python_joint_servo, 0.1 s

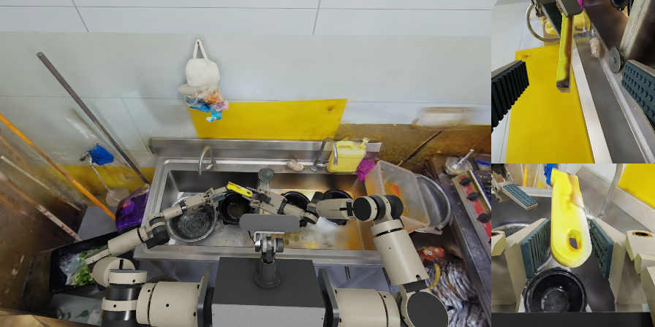R joints 40 103 111 68 -53 -39 -7, 481 70 164, 50 80 -32, 86 -43 27, 33. L joints -141 -48 148 -120 -35 9 96, 476 173 169, 48 -87 -13, 5 17 -98, 72. Camera -103 46 1269, 56 3 -83, 4 -100 -1
right.servo_j([0.698, 1.799, 1.930, 1.193, -0.924, -0.674, -0.127])
right.gripper.move(0.033)
left.servo_j([-2.466, -0.846, 2.578, -2.093, -0.609, 0.155, 1.678])
left.gripper.move(0.072)

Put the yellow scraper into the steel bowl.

right.gripper.move(0.000)
left.servo_j([-2.513, -1.009, 2.581, -2.002, -0.573, 0.238, 1.676])
